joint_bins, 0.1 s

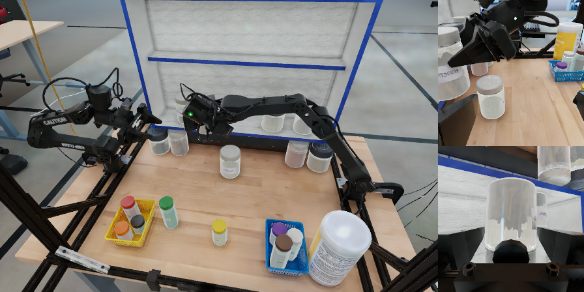R joints 3 131 123 -45 57 49, 116 85 240, 83 36 -43, -41 91 -1, 77. L joints 5 9 23 -24 5 1, -1 239 257, -1 -98 -18, -100 1 1, 79. Camera -604 -89 740, 74 14 -66, 16 -99 -2

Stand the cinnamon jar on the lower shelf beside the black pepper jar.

124 128 132 126 128 126 183 128 128 128 128 128 128 255
